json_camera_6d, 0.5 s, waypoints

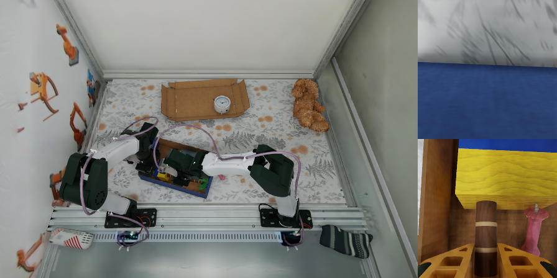R -132 157 945, -44 30 85, 24 -87 43, 16. L -242 127 987, 5 53 85, 26 -83 50, 49. Camera 946, 0 -50 -87
{"right": {"position": [-0.132, 0.157, 0.945], "rotation": [-0.866, -0.393, -0.308, 0.241, -0.869, 0.432], "gripper": 0.016}, "left": {"position": [-0.242, 0.127, 0.987], "rotation": [-0.964, -0.193, 0.181, 0.259, -0.828, 0.497], "gripper": 0.049}}

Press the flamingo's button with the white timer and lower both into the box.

{"right": {"position": [-0.154, 0.143, 0.936], "rotation": [-0.821, -0.411, -0.395, 0.231, -0.873, 0.429], "gripper": 0.000}, "left": {"position": [-0.227, 0.127, 0.982], "rotation": [-0.951, -0.169, 0.259, 0.280, -0.825, 0.490], "gripper": 0.004}}
